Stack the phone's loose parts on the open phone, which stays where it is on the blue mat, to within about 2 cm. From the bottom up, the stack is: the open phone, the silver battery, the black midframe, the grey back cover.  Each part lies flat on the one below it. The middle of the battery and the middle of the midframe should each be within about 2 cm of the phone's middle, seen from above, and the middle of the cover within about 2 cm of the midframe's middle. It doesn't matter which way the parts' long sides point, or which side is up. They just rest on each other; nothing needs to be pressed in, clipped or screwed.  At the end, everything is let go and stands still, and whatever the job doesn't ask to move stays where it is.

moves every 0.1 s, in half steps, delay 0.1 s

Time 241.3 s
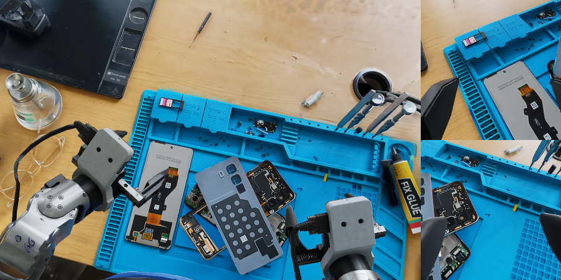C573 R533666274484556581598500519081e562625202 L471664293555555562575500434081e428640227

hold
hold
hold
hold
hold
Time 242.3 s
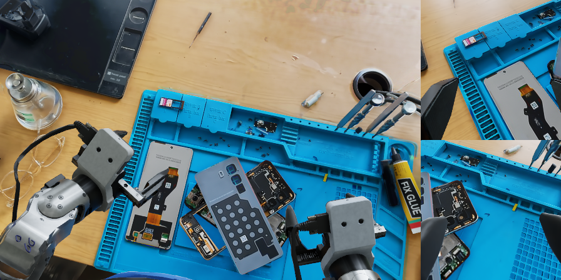C573 R533666274484556581598500519081e562625202 L471664293555555562575500434081e428640227

done
